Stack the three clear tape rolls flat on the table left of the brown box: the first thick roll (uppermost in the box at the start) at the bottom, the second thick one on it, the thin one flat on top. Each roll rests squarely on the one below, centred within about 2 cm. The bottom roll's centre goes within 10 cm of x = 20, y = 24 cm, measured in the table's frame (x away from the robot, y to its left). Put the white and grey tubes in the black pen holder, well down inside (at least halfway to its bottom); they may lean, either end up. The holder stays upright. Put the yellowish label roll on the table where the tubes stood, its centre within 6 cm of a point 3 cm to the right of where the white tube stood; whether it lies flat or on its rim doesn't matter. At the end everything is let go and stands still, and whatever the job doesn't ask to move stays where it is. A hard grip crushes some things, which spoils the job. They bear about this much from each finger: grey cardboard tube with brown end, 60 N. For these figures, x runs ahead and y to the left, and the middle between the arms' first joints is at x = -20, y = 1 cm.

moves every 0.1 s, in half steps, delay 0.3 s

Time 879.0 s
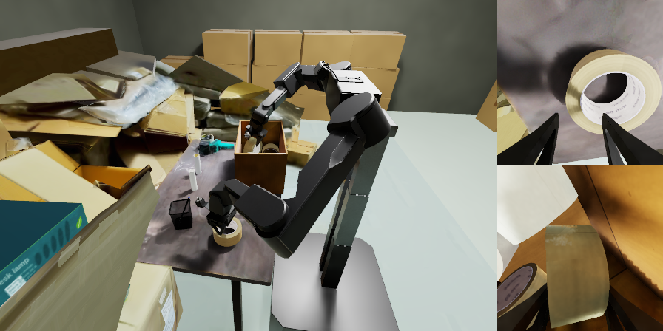C534 R506661549481597516418476552052e562576592 L475671409499600506543495590045e514597346

R478380463487510508490 L488368540539496506500
R479396455477522506490 L488370540539496506500
R477408451476528502490 L487370538537496507500
R471408444476526502490 L487370538537496507500
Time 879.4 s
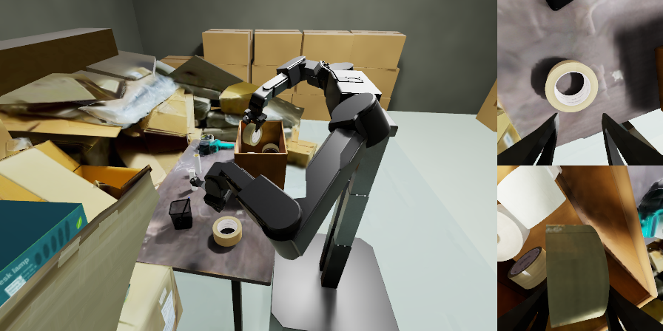C534 R505640547482597514421477557052e565569593 L474652416499596529539474588045e517592340

R471422438479518505490 L489386532531496507500e509500493
R473434439483512507490 L491402524525496506500e507504495
R480444444484512502490 L498414529527498504500
R482456460490506503490e474466488 L505448521517500504500
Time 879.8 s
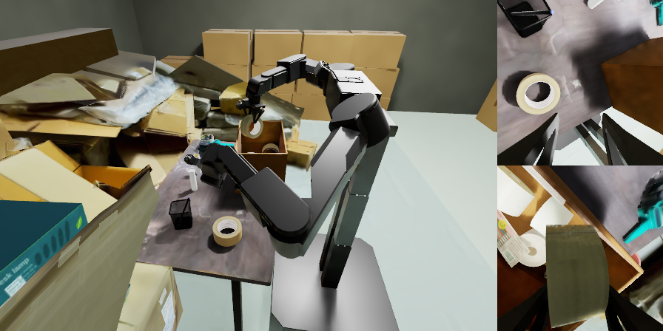C534 R503626539487599502436490576052e565565593 L472629424496585552536452580045e520589337

R477456453489506506490e467460485 L504446524517500504500
R480460450488514500490 L506434529522500501500
R478462434486512498490 L501416534527500504500
R472464423484510500490 L502444538521500503500
